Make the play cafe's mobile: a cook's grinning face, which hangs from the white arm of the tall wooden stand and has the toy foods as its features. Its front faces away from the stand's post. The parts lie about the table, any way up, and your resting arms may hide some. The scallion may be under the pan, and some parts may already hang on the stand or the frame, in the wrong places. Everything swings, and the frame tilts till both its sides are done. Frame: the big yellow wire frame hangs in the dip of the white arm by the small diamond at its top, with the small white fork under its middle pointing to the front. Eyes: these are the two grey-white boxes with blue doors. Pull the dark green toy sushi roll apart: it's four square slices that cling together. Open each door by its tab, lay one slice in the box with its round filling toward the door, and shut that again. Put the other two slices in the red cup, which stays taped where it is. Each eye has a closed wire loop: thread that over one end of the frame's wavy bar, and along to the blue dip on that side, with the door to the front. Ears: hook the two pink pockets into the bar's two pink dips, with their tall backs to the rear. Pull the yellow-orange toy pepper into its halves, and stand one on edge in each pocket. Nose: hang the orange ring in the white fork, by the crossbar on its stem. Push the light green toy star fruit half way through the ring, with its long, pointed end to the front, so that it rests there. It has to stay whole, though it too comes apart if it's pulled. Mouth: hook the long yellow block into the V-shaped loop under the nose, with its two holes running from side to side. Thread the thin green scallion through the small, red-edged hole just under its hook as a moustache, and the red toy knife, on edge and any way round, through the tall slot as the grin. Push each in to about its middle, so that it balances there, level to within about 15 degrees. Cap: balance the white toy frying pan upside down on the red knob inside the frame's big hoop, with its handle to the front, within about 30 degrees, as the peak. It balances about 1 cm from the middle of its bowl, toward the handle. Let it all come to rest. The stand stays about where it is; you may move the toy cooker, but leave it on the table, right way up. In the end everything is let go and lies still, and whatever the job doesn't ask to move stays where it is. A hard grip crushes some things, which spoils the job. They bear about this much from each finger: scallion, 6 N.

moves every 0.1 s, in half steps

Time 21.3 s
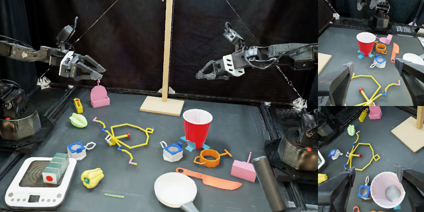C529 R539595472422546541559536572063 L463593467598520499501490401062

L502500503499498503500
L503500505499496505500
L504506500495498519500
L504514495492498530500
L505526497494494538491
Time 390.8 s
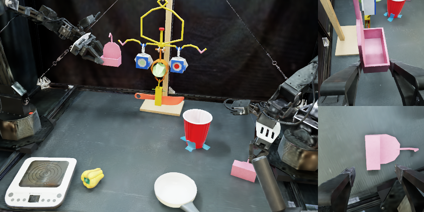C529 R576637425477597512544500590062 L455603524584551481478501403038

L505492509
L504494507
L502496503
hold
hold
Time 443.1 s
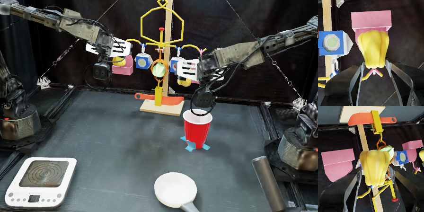C529 R529598479473558577404483479042 L470589511519552583403499522031

R540484549510544478490
R539486547508544477490
R539486544507542475490
R525490532506528483490
R520492530505522485490
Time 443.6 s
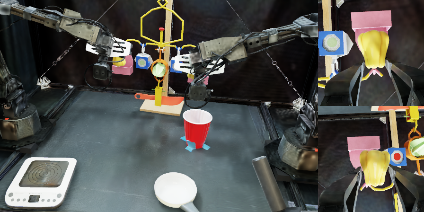C529 R538595486504558582400496507042 L470589511519552583403499522031

R515496530505518485490
R517496534505520485490
R511496526504514491490
R507496524503508494490
R502498524504504495490
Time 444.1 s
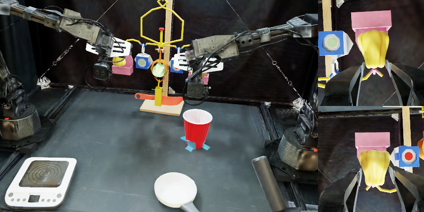C529 R541595490515557581401502517042 L470589511519552583403499522031

R502498527506504494490
R502500527506504494490
R502498527506502494490
R502498527506502494490
R500498521504502495490
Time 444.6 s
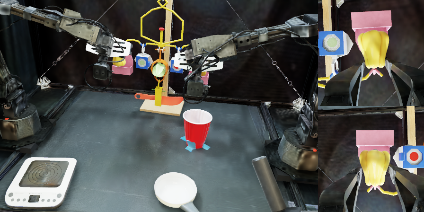C529 R542595493518556581402503520042 L470589511519552583403499522031

R497498515504500495490
R495496512
R496498509
R497498511
R496498509
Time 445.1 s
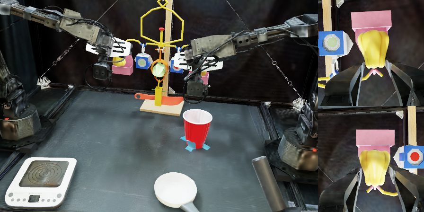C529 R542595494518556581402504519042 L470589511519552583403499522031

R498498508
R499498505
hold
hold
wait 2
R507502517
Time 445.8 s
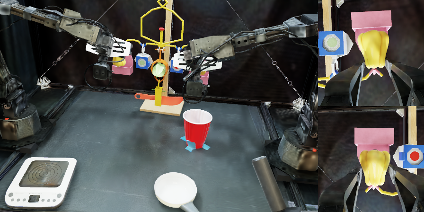C529 R542595495518555582402504519042 L470589511519552583403499522031

R513506530503500501490
R512506528
R512506525
R510506522501498502490
R512508521
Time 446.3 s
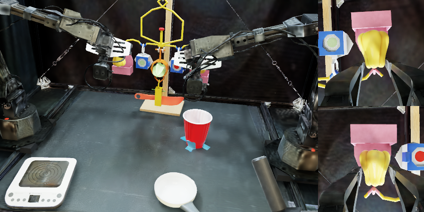C529 R543596501518554582402503519042 L470589511519552583403499523031

R512504516
R510502513
R510504513
R508506514
R506508515
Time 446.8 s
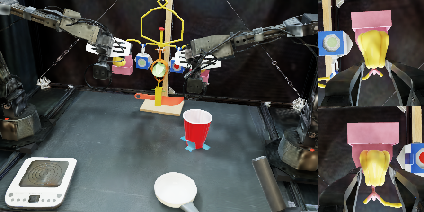C529 R543597505517554583402502519042 L470589511519552583403499523031

R508508509
R506508503
R506508499
R505506497
R505508497
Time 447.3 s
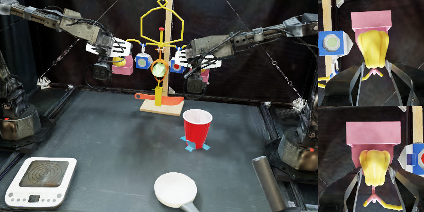C529 R543597506517554583402502519042 L470589511519552583403499523031

R504506500
R502502499
hold
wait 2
R501508497
R500516496503498501490
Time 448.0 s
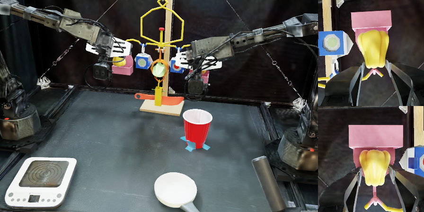C529 R544598506518554583402503519042 L470589511519552583403499523031

R499520494
R497514495
R495514496504500500490
R496516498
R496520498
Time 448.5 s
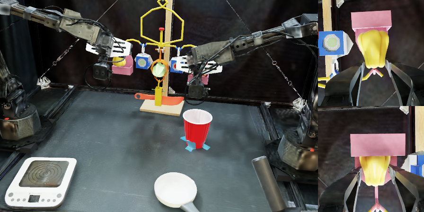C529 R545601506518552584402502519042 L470589511519552583403499523031

R496520498
R496516498
R496510498
R496506498
R496506498
R496506498
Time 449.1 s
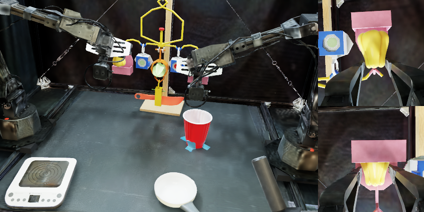C529 R545603506518552584402503519042 L470589511519552583403499523031

R496504498
R496504498
R496502498
hold
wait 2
R500500500502500499522
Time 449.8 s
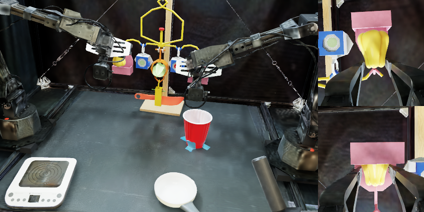C529 R544603505517551584402503519043 L470589511519552583403499523031

R500498500502500499522
R500500500500500500519
hold
hold
hold
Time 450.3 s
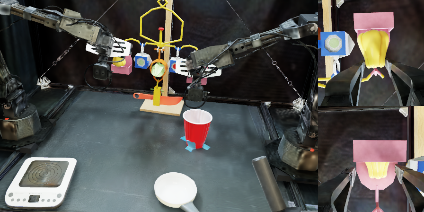C529 R544603505517551584402503519062 L470589511519552583403499523031

hold
R497484483499502503500
R492468466
R487464457
R486462460501498506500
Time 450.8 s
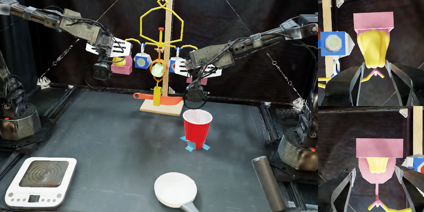C529 R544602500519551584402504520062 L470589511519552583403499523031

R489466469501500506500
R490470476
R492474482
R493476483
R493478483499498503500
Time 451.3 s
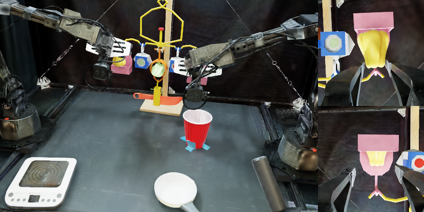C529 R543599495519551584402504520062 L470589511519552583403499523031

R493478483
R492476482
R494478485
R495480491
R496482498
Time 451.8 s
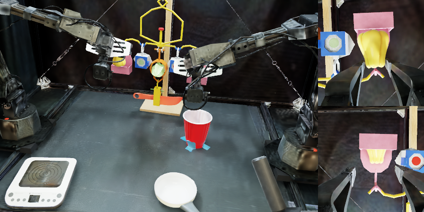C529 R542598493519551584402505519062 L470589511519552583403499523031

R496482498
R495484499
R496486500
R497494499
hold
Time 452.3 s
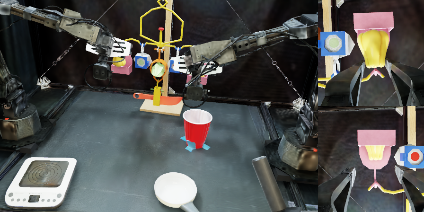C529 R542596493518551584402503519062 L470589511519552583403499523031

hold
hold
L503502517
L505502532501502502490
L503502533
L502504531
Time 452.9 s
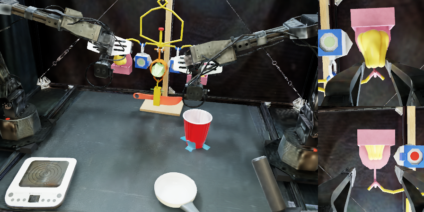C529 R542596493517551584402502519062 L470589515519552583403499523031

L505506525
L506506527502502503490
L504506523
L504506519
L503508517
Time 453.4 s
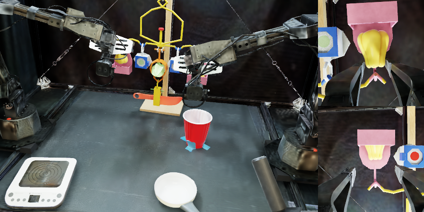C529 R542596493518551584402502519062 L471590520520552583403498524031

L506510518
L506508518
L504508514
L502504508
L502502503
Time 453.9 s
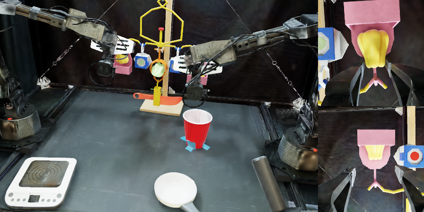C529 R542596493518551584402502519062 L471591522519552583403498524031

L501502502
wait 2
L500516500
L500528500
L497526499
L497524499498498501490
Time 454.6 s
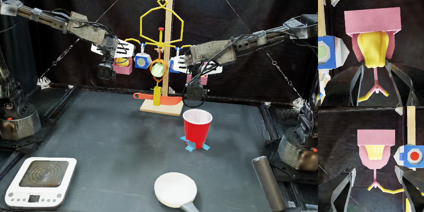C529 R542596493517551584402502519062 L472594522519552583403497524030

L498522497
L498524497
L498520497
L502518496
L504518500
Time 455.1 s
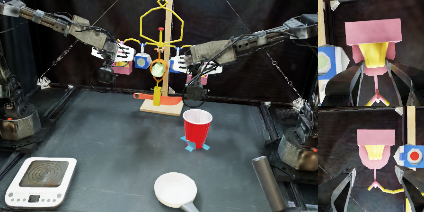C529 R542596493517551584402502519062 L472597522518552583403496523030

L506518499
L503512498
L502508499
L499504498
L499504498
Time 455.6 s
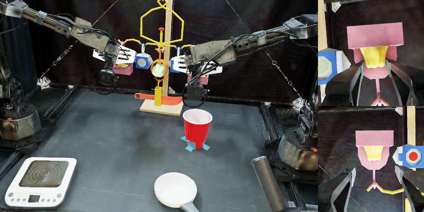C529 R542596493517551584402502519062 L473599522518552583403496524030

hold
hold
hold
hold
hold
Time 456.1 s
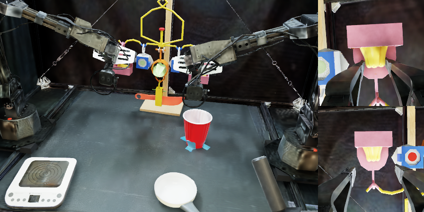C529 R542596493517551584402502519062 L472599522518552583403497523030

L499500498499498498525
L501500497499500498525
L501500497500500500521
hold
hold
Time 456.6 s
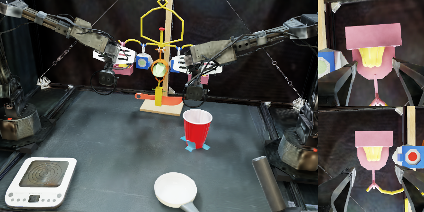C529 R542596493517551584402502519062 L472599522518552583403497523054

hold
hold
L497484483501500497500
L496468465499500494500
L491456449499500494500
L489452442
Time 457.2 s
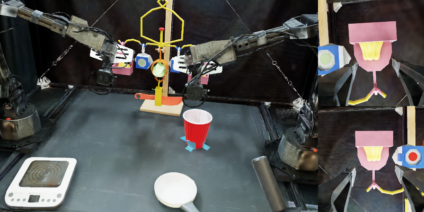C529 R542596493517551584402502519062 L471596516518552583403498522054

L493462456
L497474471500500500500
L497484483
L498486485
L502486487500502500500
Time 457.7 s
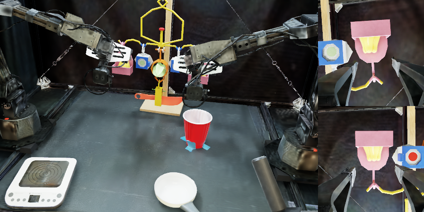C529 R542596493517551584402502519062 L469593510517552583403497522054

L503488494
L503488498
L504488500
L502488499
L504488500
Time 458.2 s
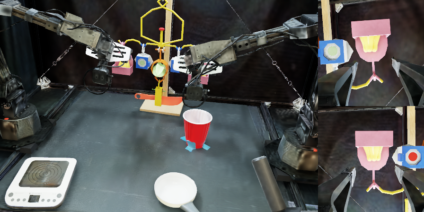C529 R542596493517551584402502519062 L469593510517552583403496523054

L503490501
L502496499
hold
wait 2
R498510473494496497500 L505510472499502498500
R495520447485494497500 L507518445501506497500
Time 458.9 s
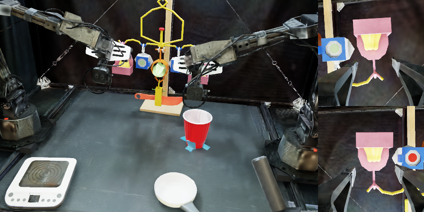C529 R541597491517553583402503518062 L470592507519552583403498523054

R492532426479490496500 L512520426499508494500
R495536420476488495500 L509524421499508494500
R497536419476488495500 L509522423499508494500
R497534419476488495496 L510520422499508494500
R497534419477486497500 L511518420499508494500
